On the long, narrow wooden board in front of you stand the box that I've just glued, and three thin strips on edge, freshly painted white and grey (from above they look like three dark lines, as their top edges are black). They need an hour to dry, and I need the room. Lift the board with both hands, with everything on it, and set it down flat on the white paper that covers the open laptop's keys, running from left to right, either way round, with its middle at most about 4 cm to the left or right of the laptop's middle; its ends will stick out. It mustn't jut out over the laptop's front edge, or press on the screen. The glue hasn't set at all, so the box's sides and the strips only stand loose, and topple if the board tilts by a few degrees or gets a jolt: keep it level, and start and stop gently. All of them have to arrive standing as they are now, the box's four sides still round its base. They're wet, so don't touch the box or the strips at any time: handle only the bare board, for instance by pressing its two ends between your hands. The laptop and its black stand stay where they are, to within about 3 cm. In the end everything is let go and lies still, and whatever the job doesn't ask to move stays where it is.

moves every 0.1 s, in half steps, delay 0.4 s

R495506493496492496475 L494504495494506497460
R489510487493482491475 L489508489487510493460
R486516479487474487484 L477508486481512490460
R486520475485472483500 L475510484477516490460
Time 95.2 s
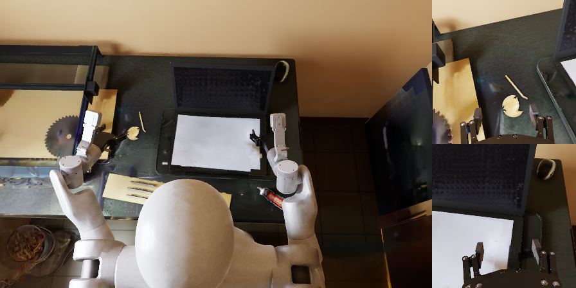C569 R545768372485557581599502517071e574759247 L412769371520558579597500475071e423763252

R486520473486470481500e584450531 L471508483475518490472e392452515
R485520471484468480500e585442538 L473508484473518490489e390442514
R495520469484470479500 L470512479470514493500
R489518469484470480500 L474508480471514491500
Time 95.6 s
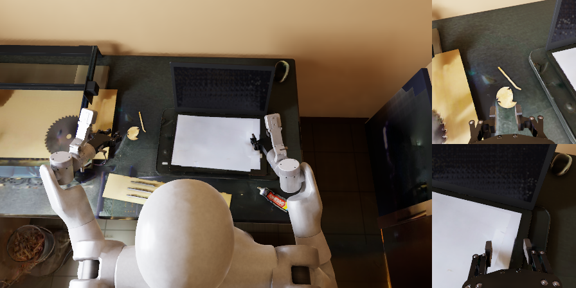C569 R542771368478563574595498531046e582755249 L410771368531565570594490467020e413760254

R487518465482470480500 L476504478471514491500
R487516463482472480500e565416556 L474502478468510493500e420416521
R495514461484474479500 L476504474466508499500
R496514459484472479500 L474506472465506505500
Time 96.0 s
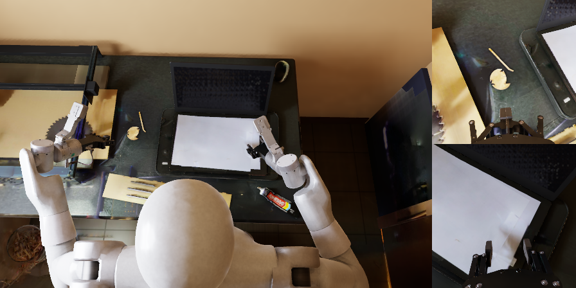C569 R538775361471575559585492552046e597745256 L406773363545574551588475459000e393749258

R494512455482474478500 L485504467467500507500
R494510455482476478500 L485506463469494513500
R496506457484476479500 L479524444468486523500e442336497
R492506455484478480500 L474534429469480531500e459350488
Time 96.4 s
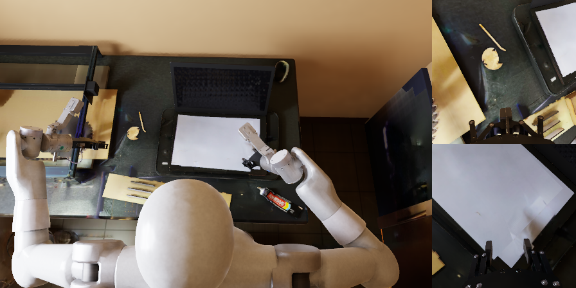C569 R533780350469586540570492571046e608730267 L402774358552581528583461461000e378732262

R498498480493486487500 L472532435476482526500e473392486
R494500477495486488500 L474540433482482526500e484428475
R487514447485484485500 L481542442490484525500e490462471
R486508455489484487500 L499532462495492516500
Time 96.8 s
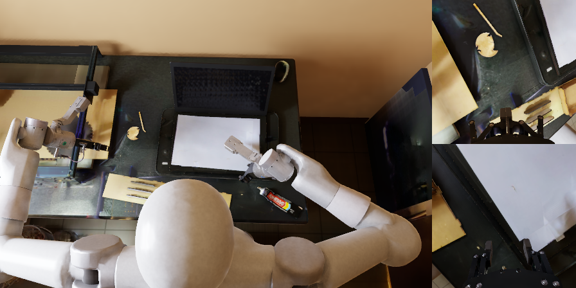C569 R530786335477596516554499584046e611712282 L404775353545588516586461468000e369710264

R487508463493484487500 L501534468499496512500
R485518446489482485500 L501538470501496512500
R489512463495486490500 L498526474497498508500
R488512473499488494500 L500522478499500506500
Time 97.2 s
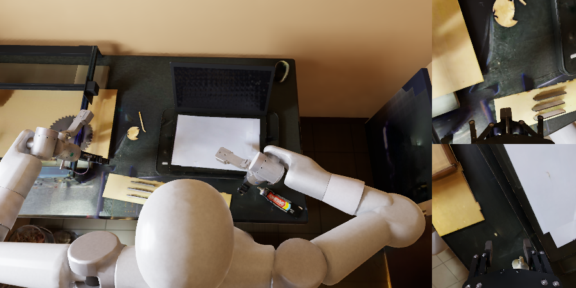C569 R528788327484599507545501589046e608704291 L401783342530595512594473481000e366699261

R489520465497486494500e473484534 L498524482501498508500
R490514471497488494500e475474532 L502520482
R491508487500490496500 L501516486
R489514485500488498500 L497516486500500504500
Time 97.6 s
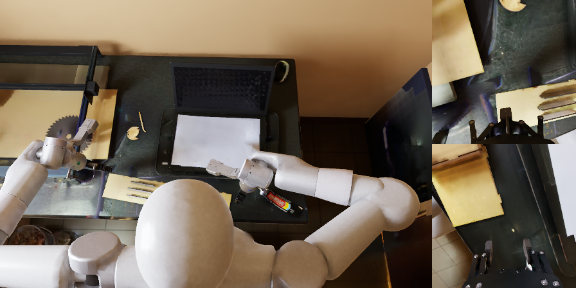C569 R526791319491600501538502593046e604700298 L401788338524596513596479482000e366698259

R491512485500492498500e480480522 L499512488
R491510487500492498500e476472526 L501510492
R492508495502490498500 L499512492502498502500
R494506495502494500500 L499510492
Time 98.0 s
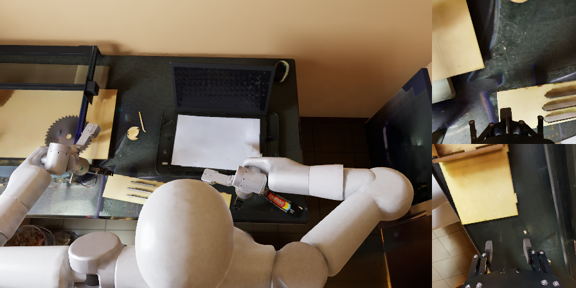C569 R524794314495600499530502595046e600697303 L401792336520597514597482483000e365697258

R494508495502494500500e480474518 L499508490
R495510493500492500500e472466524 L499510492500500502500
R498504500502494498500 L499508494
R496504502502496498500 L499508494
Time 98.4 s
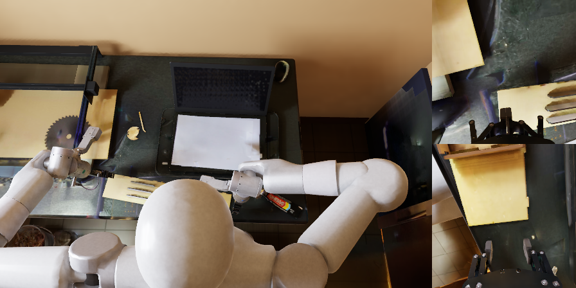C569 R523796312496600499525502597046e596694308 L401794334519597514597484483000e365697257

R492508497502494500500e479480516 L499508494500500502500
R494510495502492500500e474478518 L499510492
R496508500502490500500 L499510492500500502500
R496506500 L499506494
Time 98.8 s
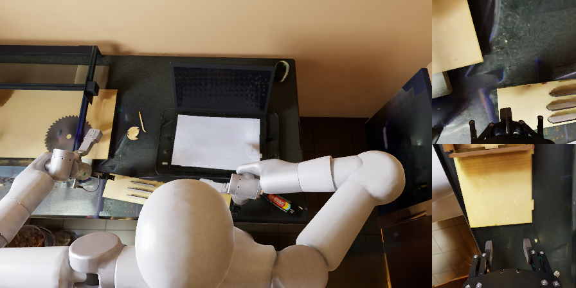C569 R522798311497600499521501598046e592690311 L401795333518597515597485483000e365697257

L498504496
hold
hold
hold
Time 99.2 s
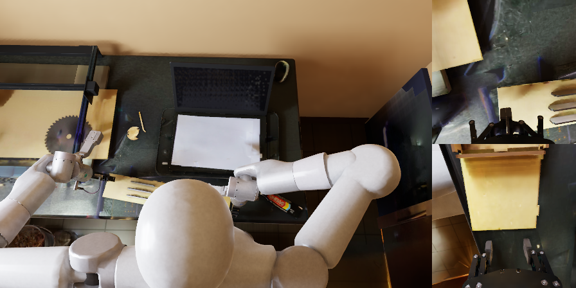C569 R521800310496600500516500599046e589688313 L401797332517597515597485483000e365697257

hold
R498500498500500500460 L500500496500500502540
R496500498500500500460 L503500494500500500540
R494506495500500500467 L509504491500500500537
R494510497500500500487 L511510489500500500518
R496514498e487502509 L511514489500500498506
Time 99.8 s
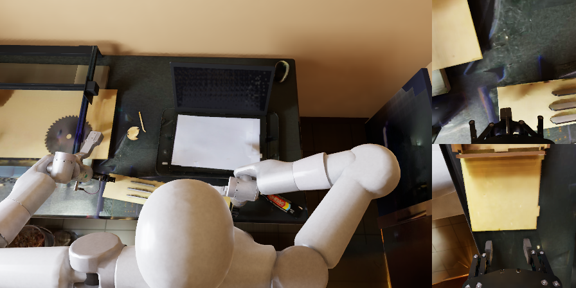C569 R521800310496600500516500599033e589689313 L401797332516598515598486483009e365697257

R498516498e487502509 L505516492
R500514498 L505514494
R498508500 L504508498
R500508500 L504508498
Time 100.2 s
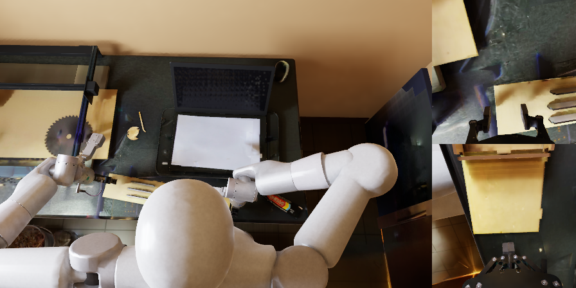C569 R520802309496600500516501599000e588690314 L403799330516597515598486483045e365696256

R500510500 L502510500
R500508498 L504508498
R500508498 L504508500
R500510500 L504510500
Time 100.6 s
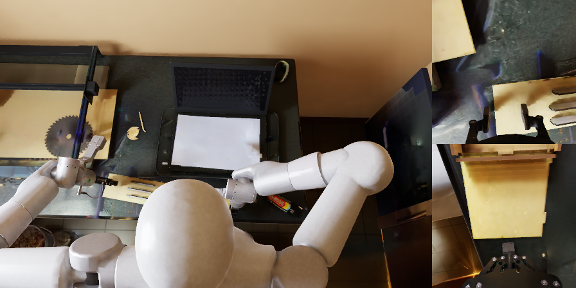C569 R520804310496600500516500599000e586690315 L403801329516597515598486483045e365697257

R500506500 L504508500
L504502500
L502500500
hold
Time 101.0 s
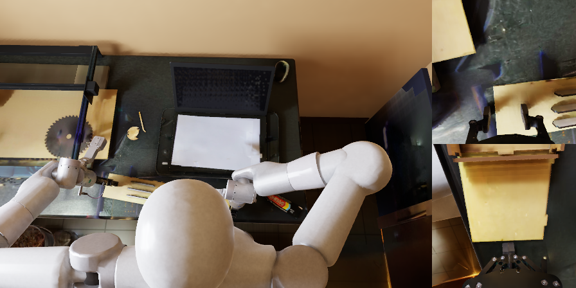C569 R520805309496600500516501599000e586691315 L403802329516598515598486483045e365698257

L502502500
L502504500
L502504500
L502504500
L502504500
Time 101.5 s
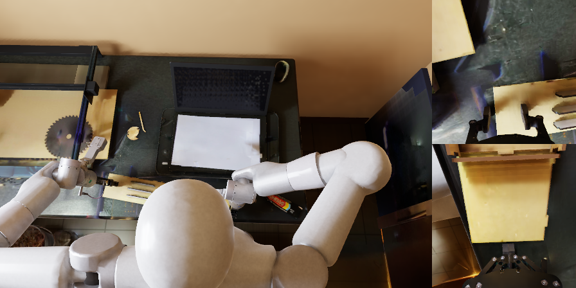C569 R520806309496600500516500599000e586691315 L403803329516597515598486483045e365698257

L502504500
L502504500
L502504500
L502504500
L502504500
L502504500
L502504500
L502504500
L502504500
L502504500
R500500500 L504500498
R498498500 L504498498
R496498500 L508500499
R492498501 L508500499
R492498503 L512500499
R494498501 L512500499
R494498501 L512498497
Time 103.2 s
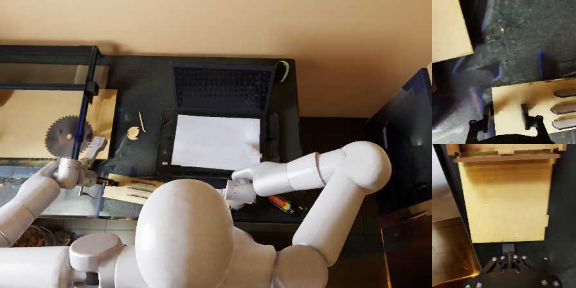C569 R520806309496600500516501599000e586691315 L403803329517597515598486483045e365698257

R492498501 L514498497
R490498503 L520496498
R488496503 L524496496
R490494503 L524494498
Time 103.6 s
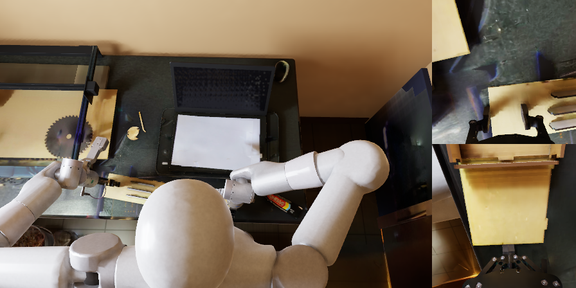C569 R518805309496600500516501599000e584692316 L404803329516598515598487483046e365698257

R490490503 L524492498
R490484505 L522486498
R487480507 L522482498
R489482507 L522484500
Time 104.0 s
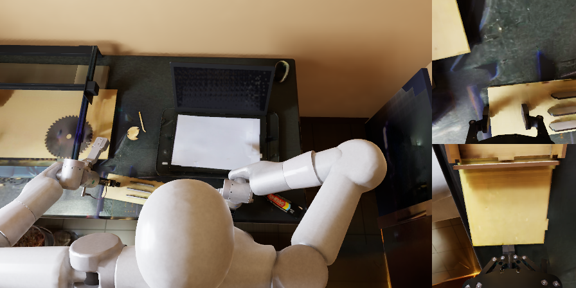C569 R518806309497600499516501599000e583692316 L404803329514598515598489484047e365698257

R489484507 L522486498
R489488507 L522490498
R489492507e494490503 L522494498
R490494505e494490503 L522496498
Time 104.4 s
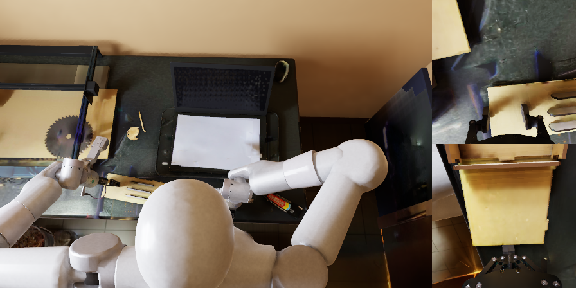C569 R518804309498600499516501599000e584691316 L404801329514598515598489484047e365697257

R488494505 L522496498
R488494503 L522496498
R488494505 L522496498
R488496505 L522496498
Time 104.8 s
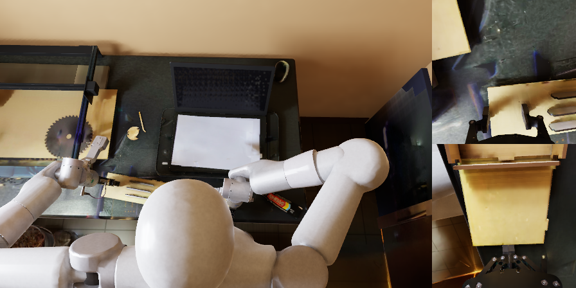C569 R518803309498600499516501599000e584690316 L405800329514598515598489484047e365697257

R488496505 L522496498
R488496505 L522496498
R488496505 L522496498
R490496505 L522496498
R490496505 L522496498
R488496505 L522496498
R488492505 L522492498
R490488505 L522490498
R490482505 L522482498
R488476505 L522478498
R489470509 L522474500
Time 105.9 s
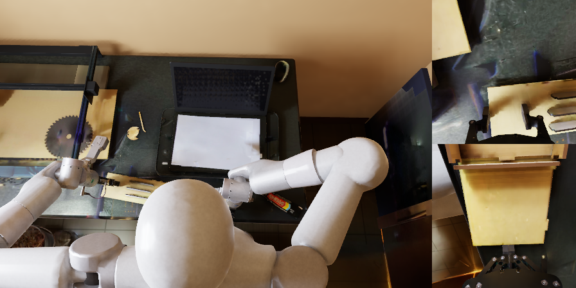C569 R518803309498600499516501599000e583689316 L405800329514598515598489484048e365697256

R491468511 L524470502
R497470516 L530472505
R500472520e505468492 L534474507
R506478527504498502500e505468492 L537480511501500494500
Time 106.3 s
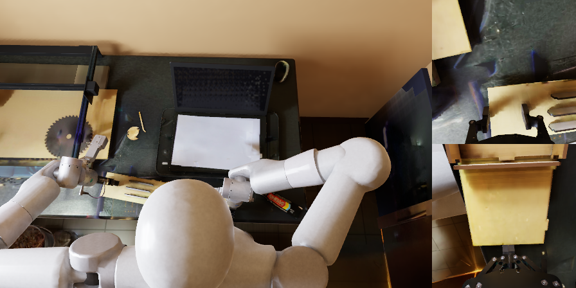C569 R518800309498600499516502599000e584687316 L405797329514598515598489484048e365696256

R507484531506498503500 L541486516
R513490533 L547492518
R517494536502498502500 L550494520499500494500
R522494542 L554496523499500494500
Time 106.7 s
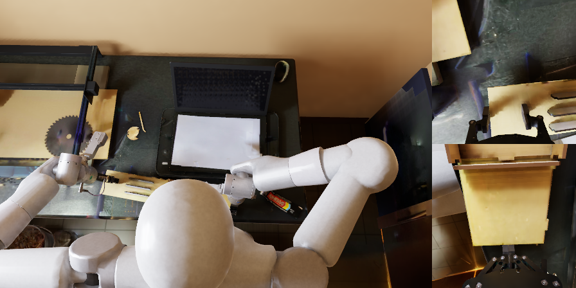C569 R520795311498600499515501599000e586682314 L406792330513598515598489485048e365696256

R524494546502498504500 L556496527501500494500
R528494551 L559496531501500494500
R531494555504498504500e528498478 L563494536501500492500
R535494559e530504477 L567494538501500492500
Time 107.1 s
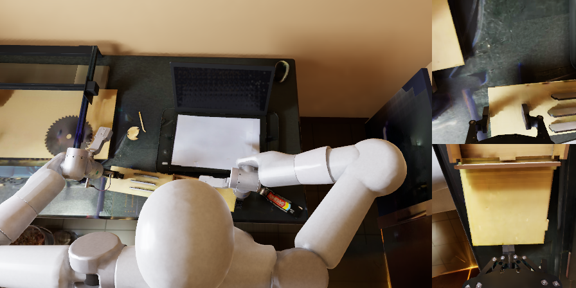C569 R526795317499600499513501599000e589679311 L411792335513598515599489487048e366701261

R535494555502500504500 L567494538501498494500
R517494536 L550494522501500494500
R519494538502498502500e519512488 L550494522501502494500
R526494548e523518484 L559496531499500494500
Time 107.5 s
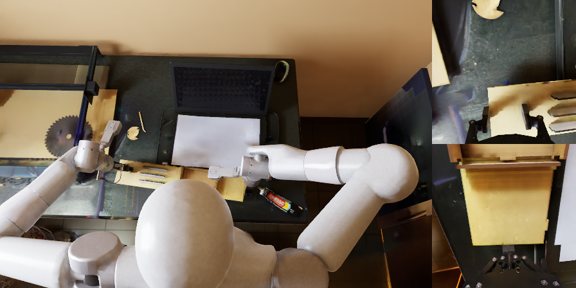C569 R533795326498600499511501599000e592677308 L418792341513598516599489489048e368707267

R517498534 L552496523501500494500
R517496536502498504500 L550496524
R526496546502494504500 L559496531499500494500
R519494538e517522487 L552494523499500492500e517504538
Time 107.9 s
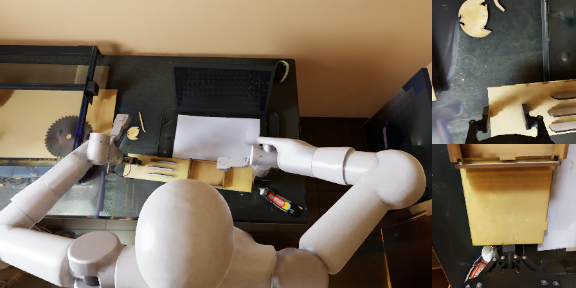C569 R542794336498600499510501600000e596677305 L427792348513598516599489491048e372713275

R517494538e521530486 L550494522e517500538
R526498542499498506500 L559494531500500496500
R517498532 L550492522
R515496531 L549492518501500494500
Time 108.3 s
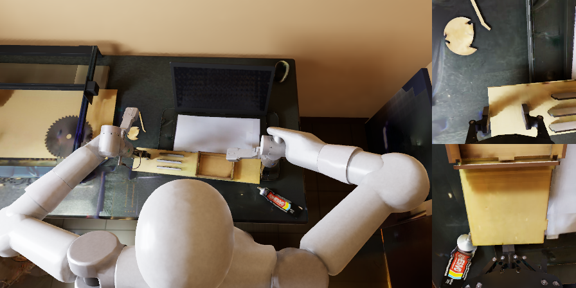C569 R548794343499600501507499600000e598678304 L433792353512598516599489493048e376717282

R521496540500496504500e506518499 L554494527499500494500
R528494547e506522497 L562494529499500494500
R523498538500498504500 L556494529e529496541
R517500536 L552496525e525492536
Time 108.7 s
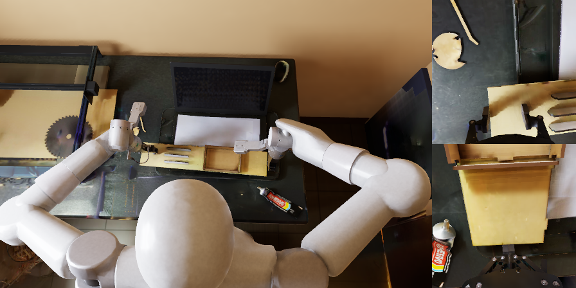C569 R554795349498600500507500600000e600681302 L438792358512598517599489494048e380718288

R513498531 L546492522501502494500
R503500516500496502500e502514500 L537494511
R501500514e502518500 L533496509
R499502516 L533498511500500496500
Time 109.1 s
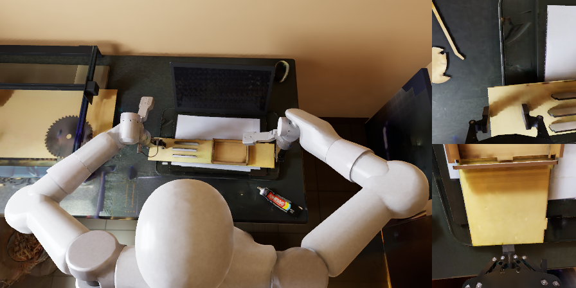C569 R561794358498600500505500600000e601684302 L446792364512598516599489496048e385719295

R497500514 L532496507
R493500511 L528498506e509490515
R493502511 L526498506e509490515
R493502509 L526496506
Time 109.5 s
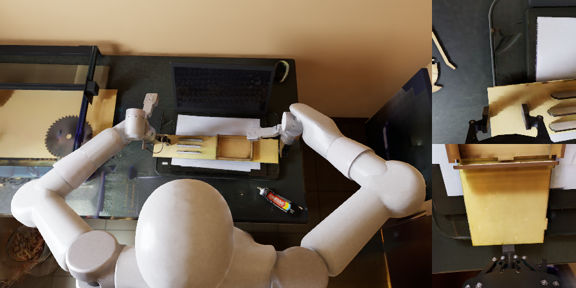C569 R565795362498600500504500600000e600686303 L450793367512598517599488497048e388719299

R491502507 L524500502
R490504505 L524502502
R488506503 L522502500
R486504503 L520504498
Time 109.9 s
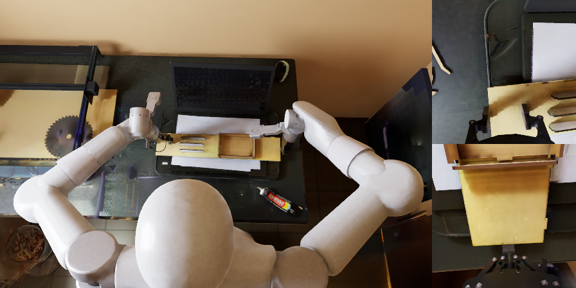C569 R567796364498600500504500600000e600687304 L451793368512598517599488497048e390719301

R486502503 L518504498
R486502503 L518502498
R484500503 L518502496
R484498503 L519500494
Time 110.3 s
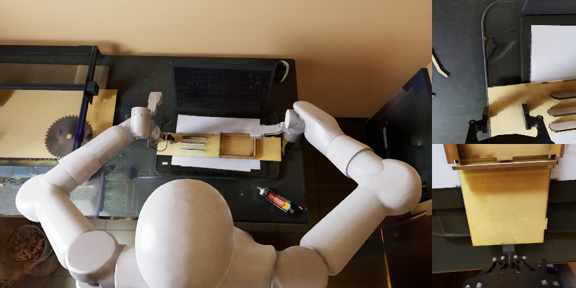C569 R568797364498600499504501600000e599687304 L452794369512598517599488497048e390719301

R484498503 L519500494
R484498501e502508498 L519500494
R484498501e504508496 L519500494
R484498499 L519500494
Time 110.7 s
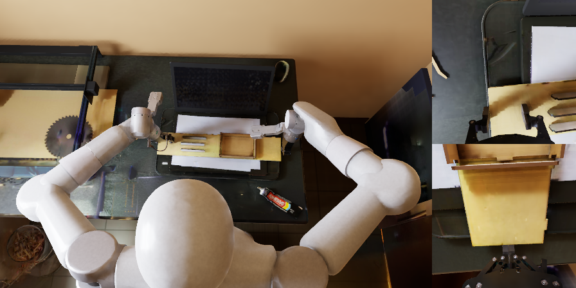C569 R568798365498600500504501600000e599688304 L452795370512598517599488497048e391719301

R484498499 L519500494
R484498499 L519500494
R486498499 L519500494
R486498499 L519500494
R484498499 L519500494
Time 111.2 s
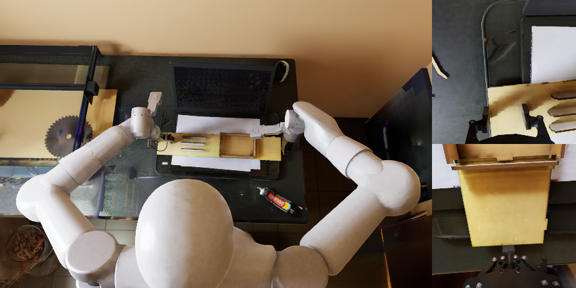C569 R568798365498600500504500600000e600689304 L452795370512598517599488497048e391719301

R484498499 L519500494
R486498499 L519500494
R488498499 L514500495
R492498499 L510500497
R496500500 L504500496
R500500500 L500500498
R504500498 L494500499
R510498499 L490500499
R516490499502498500521 L484490501502498500507
R518482502506500501521 L484482503504498498507
R514466499512500501540 L484464501512500499514
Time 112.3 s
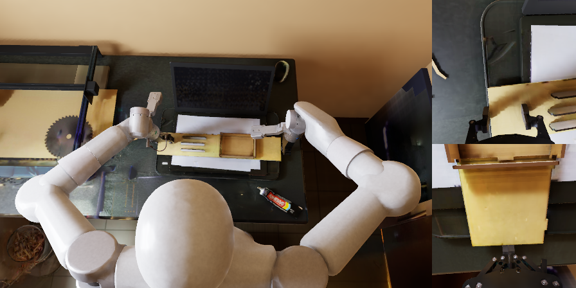C569 R568798365497600500503500600000e600689303 L452795369514598517599486496047e390719300

R514452495518500500532 L484450499518500500511
R513444493522502500540 L489446491520500498514
R511440491524502500527 L493444489522500498509
R507450491520502500514 L495454488520500500505
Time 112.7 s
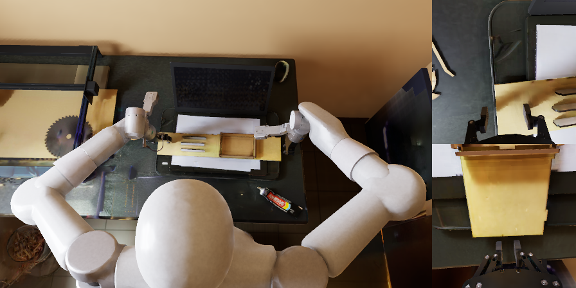C569 R571795364496600504501496600029e604687299 L449791369514597521599486496056e386718297

R505462490516502501500 L499466490516502499500
R503480494508502501500 L501484492508502499500
R502494498 L500494498
hold
